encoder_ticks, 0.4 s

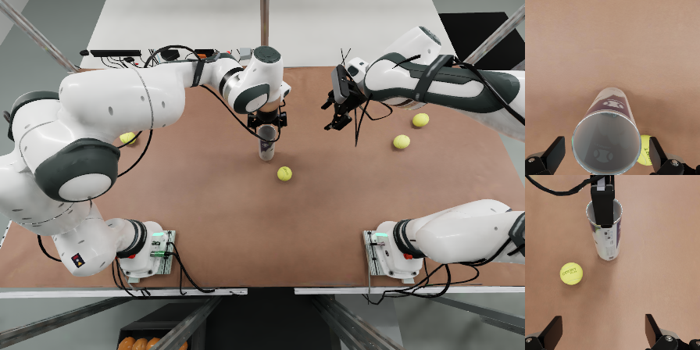R joints 23 -14 6 -138 35 133 -84, 411 -210 294, 0 45 -89, 100 1 0, 89. L joints -52 23 -1 -97 1 121 -54, 407 4 221, 1 -1 -100, 2 -100 1, 89. Camera -52 15 936, 35 1 -94, 0 -100 -1
2306,1891,2117,483,2444,3556,1095,89,1453,2315,2039,945,2059,3419,1430,89

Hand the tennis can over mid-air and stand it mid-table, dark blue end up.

2306,1891,2117,483,2444,3556,1095,89,1454,2295,2038,994,2058,3343,1431,89
